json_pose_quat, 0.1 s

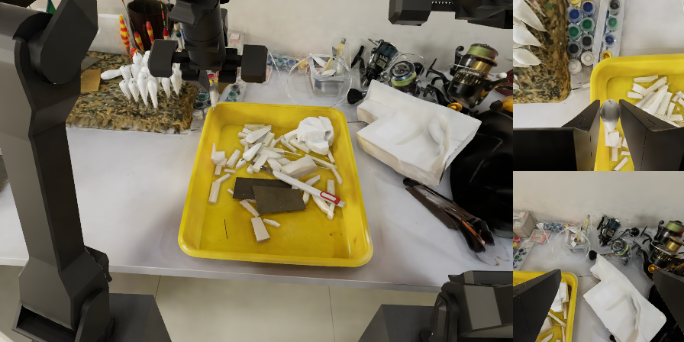R 352 -221 282, 77 2 -63, 2 -100 -1, 86. L 403 104 117, 33 -2 -94, -5 -100 1, 15. Camera -157 21 498, 69 0 -73, 3 -100 2
{"right": {"position": [0.352, -0.221, 0.282], "rotation": [0.007, -0.903, -0.007, -0.429], "gripper": 0.086}, "left": {"position": [0.403, 0.104, 0.117], "rotation": [0.008, 0.985, -0.024, 0.170], "gripper": 0.015}}

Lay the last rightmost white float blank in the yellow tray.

{"right": {"position": [0.352, -0.221, 0.283]}, "left": {"position": [0.404, 0.094, 0.105], "rotation": [0.008, 0.994, -0.024, 0.109], "gripper": 0.013}}
